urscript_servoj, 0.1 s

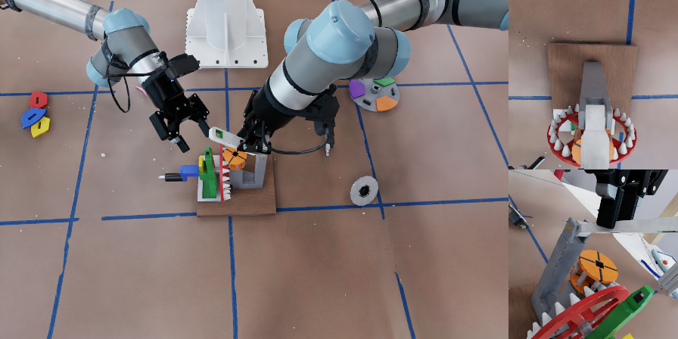R joints 19 -67 95 -27 63 3, 479 -76 147, 71 49 -50, 70 -55 45, 86. L joints -45 -137 -88 -108 -132 -160, 528 22 232, -2 -41 -91, 100 -3 0, 26. Camera 863 -5 804, -43 7 -90, 7 100 4
servoj([0.3366, -1.1720, 1.6501, -0.4793, 1.0959, 0.0585]) # right
rq_move(4) # right
servoj([-0.7875, -2.3982, -1.5365, -1.8843, -2.3000, -2.7929]) # left
rq_move(180) # left

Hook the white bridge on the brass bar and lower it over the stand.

rq_move(2) # right
servoj([-0.7479, -2.5031, -1.5307, -1.5699, -2.1843, -2.6737]) # left
rq_move(255) # left
